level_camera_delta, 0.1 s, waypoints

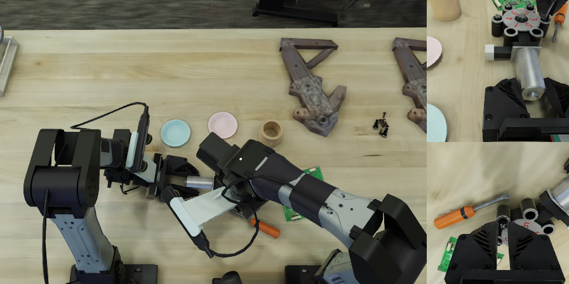R 57 844 191, -1 100 -2, -60 1 80, 12. L -57 879 244, 95 30 -8, -9 0 -100, 29. Camera 893, -1 93 38, 100 1 0

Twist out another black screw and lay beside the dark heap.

R502479501502467499488 L500500500499500500471
